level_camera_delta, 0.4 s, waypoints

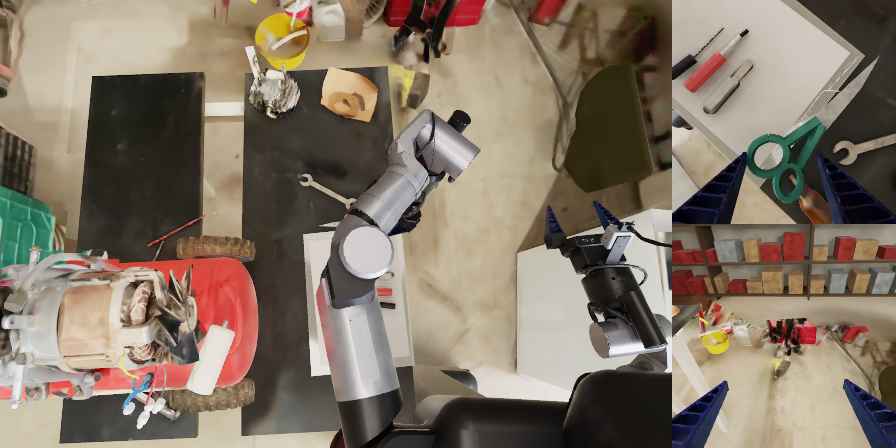R 518 869 225, -11 25 96, 99 2 11, 103. L 95 916 197, -33 88 -35, -72 0 69, 66. Camera 1008, 0 98 21, 100 0 0

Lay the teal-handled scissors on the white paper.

L506529458496501502460
